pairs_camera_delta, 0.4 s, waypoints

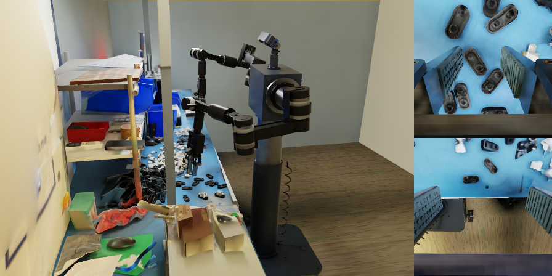R -35 -173 2295, -2 94 33, -11 -33 94, 84. L -76 170 1835, -14 95 26, -50 -30 81, 43. Camera 857, 0 -94 -34

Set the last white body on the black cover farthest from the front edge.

R: position x=+0 y=+0 z=+0 | L: position x=-29 y=-16 z=+67 rotation rx=-2.1 ry=+7.8 rz=+7.8 grip=+2
